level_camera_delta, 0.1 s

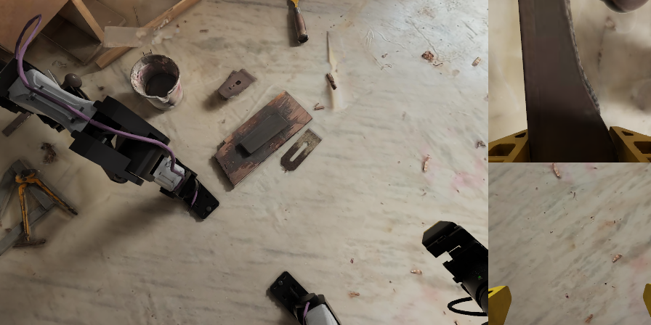R 390 517 -48, 34 87 35, 70 1 -71, 94. L -433 670 287, -15 97 22, 76 -3 64, 49. Camera 820, 0 97 23, 100 0 0

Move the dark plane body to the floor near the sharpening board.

L495470506507501508457
